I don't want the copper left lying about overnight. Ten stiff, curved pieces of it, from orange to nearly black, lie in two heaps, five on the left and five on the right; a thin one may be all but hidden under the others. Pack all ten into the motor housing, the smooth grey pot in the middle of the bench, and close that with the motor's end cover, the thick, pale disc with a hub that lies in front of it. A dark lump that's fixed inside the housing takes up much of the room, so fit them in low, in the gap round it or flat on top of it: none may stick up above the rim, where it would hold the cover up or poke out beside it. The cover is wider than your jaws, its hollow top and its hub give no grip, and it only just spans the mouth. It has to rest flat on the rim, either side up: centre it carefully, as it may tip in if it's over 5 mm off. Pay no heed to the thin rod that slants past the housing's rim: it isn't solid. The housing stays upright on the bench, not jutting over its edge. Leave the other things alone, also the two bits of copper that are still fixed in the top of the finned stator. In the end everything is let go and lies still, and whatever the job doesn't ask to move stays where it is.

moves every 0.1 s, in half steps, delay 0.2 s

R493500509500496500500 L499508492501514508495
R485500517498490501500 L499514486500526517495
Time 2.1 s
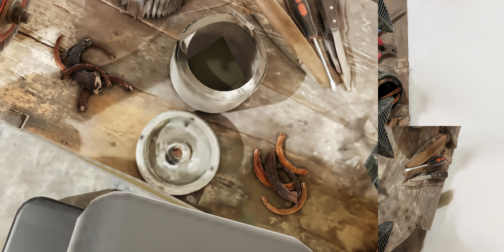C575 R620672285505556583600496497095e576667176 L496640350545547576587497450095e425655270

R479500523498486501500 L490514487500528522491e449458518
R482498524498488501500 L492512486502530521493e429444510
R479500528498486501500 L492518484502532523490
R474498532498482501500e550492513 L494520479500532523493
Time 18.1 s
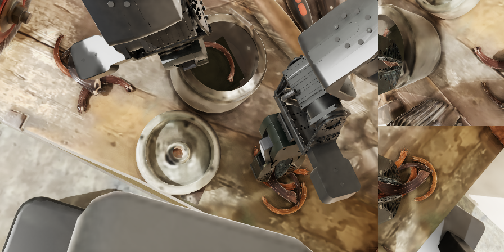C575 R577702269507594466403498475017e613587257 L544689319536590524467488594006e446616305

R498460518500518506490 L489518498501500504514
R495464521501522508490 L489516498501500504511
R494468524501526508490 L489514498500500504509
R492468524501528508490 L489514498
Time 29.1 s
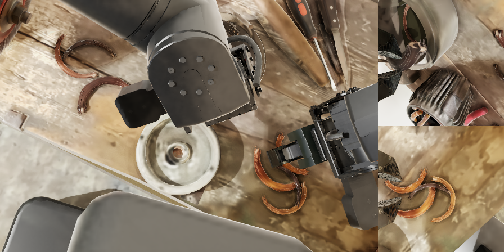C575 R584703278500600500406500466027e625579242 L547680325515576563452450572020e467592308

R497508499 L500508500
R498510501 L500510500
R500512500 L498512501
R500510500 L497512499
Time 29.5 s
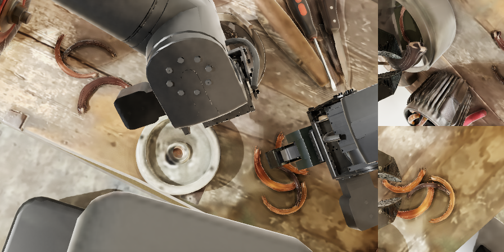C575 R584705278500600500406500465027e625580242 L547682325515576563452450572020e467594308

R497506499 L497514499e498520501
R498504501 L499514498e498524501
R498506501 L499514498
R498504501 L500508500
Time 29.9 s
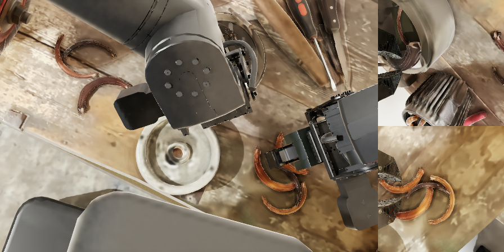C575 R584707278500600500406500465027e625581243 L547684325515576563452450572020e467597308

R500504500 L498508501
R500504500 L498512501
R498504501 L497514499
L497512499
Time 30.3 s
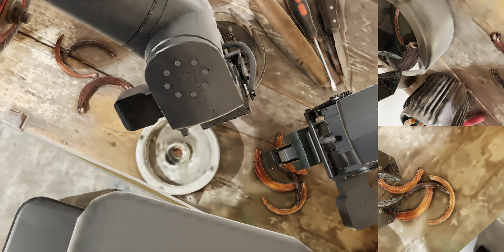C575 R584708278500600500406500465027e625582243 L547685325515576563452450572020e467599308

R498504501 L499508498e498516501
R498506501 L499506498e497516499
R500508500 L499504498
R500500500 L500500500
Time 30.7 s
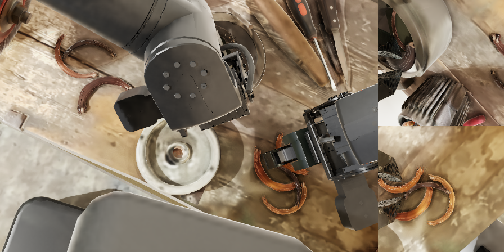C575 R584708278500600500406500465027e625582244 L547687325515576563452450572020e466600308

hold
R500498500
R500498500
hold
R500496500 L501502497500500500514
R500494500 L500504496501500502511
R500494500 L502504495500500500509
L503506492
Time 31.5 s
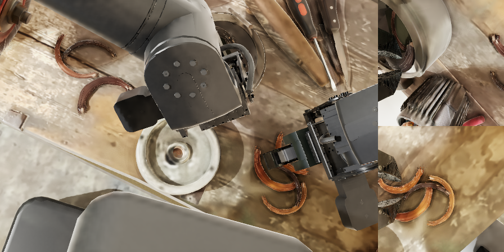C575 R584708278500600500406500465028e625582243 L547687325515576563452450572026e466601308

R500498500501500502472 L501486491498498501500
R499498498499500503472 L500464489496498501500
R500498500500500500481 L485462484490496497500
R501500502500500500491 L463472478486492497500e453494505
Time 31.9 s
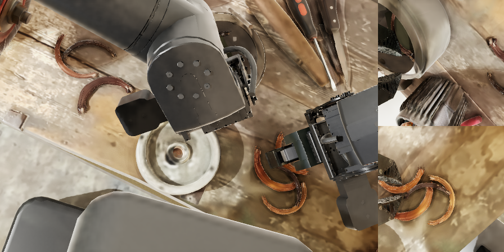C575 R584707277499600500406499465010e625581243 L547684323513577562451451572029e465600308

R497476503500500500491 L442486473482490498500e438502505
R496454506500500500491 L439496466480490497500
R497460510 L456500476486494497500
R490456519 L464502480489494498500
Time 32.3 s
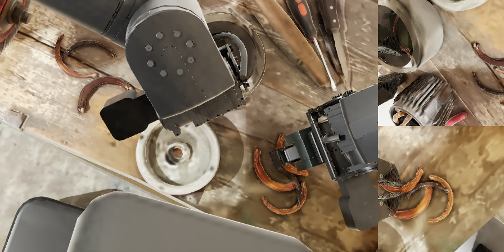C575 R583702278500600500406499465010e625578243 L536681318511585552445461574029e456599308

R481444522 L456504474486492497500
R479436534 L451504474486492497500
R477442541 L452510476484492498500
R472446543 L452516476484492498500
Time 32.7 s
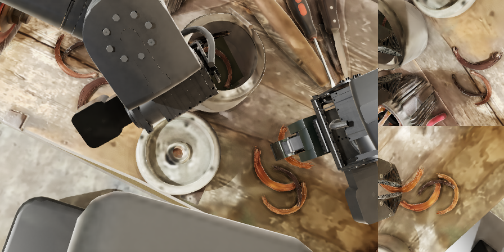C575 R580693281499600499406499466010e622573243 L528681314510588546441468574029e447599308

R470450544 L453518478484492498500
R463462549502500499491 L453526479483492496500
R457474555 L453532484483490496500
R456480552 L456534485484490498500
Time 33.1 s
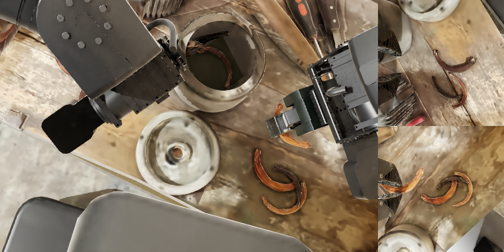C575 R574684289499600500406499466010e616568248 L519684310510593536436478574029e436601305

R453492550 L456538485484492498500
R449500552500500500491 L456540485484492498500
R450504549 L456540485484490498500
R455504543 L461534487486492497500
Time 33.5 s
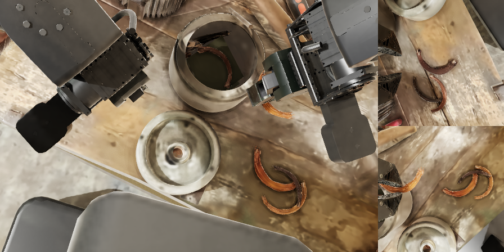C575 R565681300500600500406500467010e606566255 L511691308510596527431487571029e427603302

R459506537 L467530491489494498500
R465504531 L474524493491494499500
R471504524 L480520493492496501500
R478504519e489528517 L483518494494498500500
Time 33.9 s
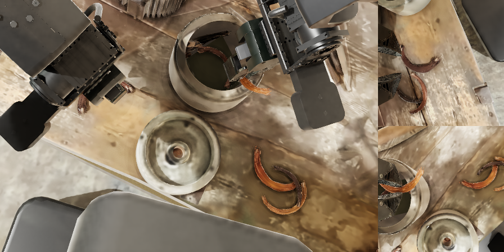C575 R557682308500600501406500467010e598568262 L505696306511597520427494569029e421605299

R485504510e502530512 L488512496
R486504508 L487512494496498500500
R488502509 L489512494
R487502510 L488512496496498500500
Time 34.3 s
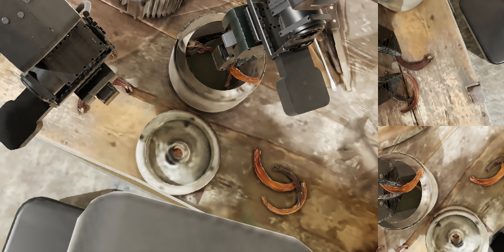C575 R554682311500600500406500467010e595572265 L502698306511598517427497568029e418606298

R488502507e498522507 L492510495
R490502506e503524507 L490510495496498500500
R490504506 L492510495
R491502505 L490510495498498501500
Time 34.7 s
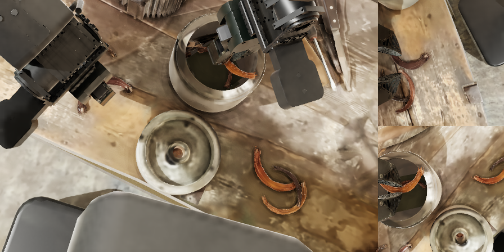C575 R552682313500600501406500467010e594574266 L501700305512598514426499567029e417606297

R491502504 L492510495
R494502500e503516503 L494508496
Re505514502 L499504496
L499502496
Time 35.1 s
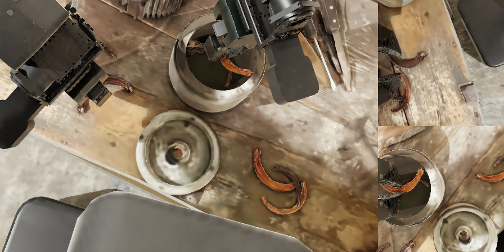C575 R551682314500600501406500466010e594575266 L500701305511598514425499567029e416606296

L499502496
L499504496
L499502496
hold
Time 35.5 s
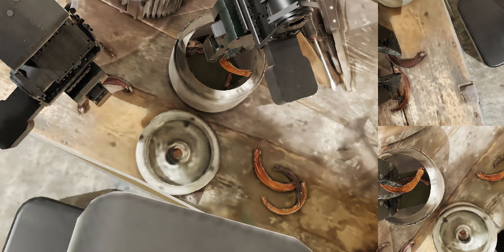C575 R551682314500600500406500466010e595576267 L500701305511598514425499567029e416606296

hold
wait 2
R498504501500502500491 L499502498497494499500
R498508501 L497506497497490499500
R496510501 L494508496498488501500
